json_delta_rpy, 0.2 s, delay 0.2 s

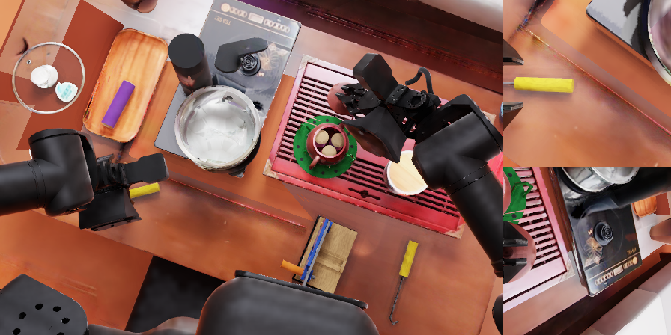R 505 -78 156, 31 57 -76, 89 -46 1, 11. L 235 325 60, 5 -9 -99, -90 -44 0, 39. Camera 156 37 1252, 15 3 -99, 21 -98 0

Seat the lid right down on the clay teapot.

{"right": {"position": {"x": -27.2, "y": 3.2, "z": -2.5}, "grip": 0.00}, "left": {"grip": 0.38}}
